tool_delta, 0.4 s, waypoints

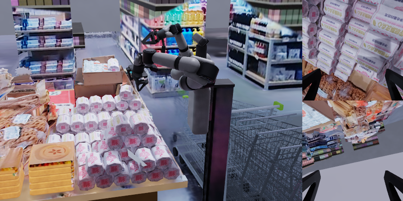R -42 374 2051, -92 39 -10, -1 -27 -96, 89. L -81 526 1693, -18 91 37, 45 41 -79, 90. Camera 928, 0 34 94, 100 0 0

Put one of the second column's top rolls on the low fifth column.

L492536528489515459499
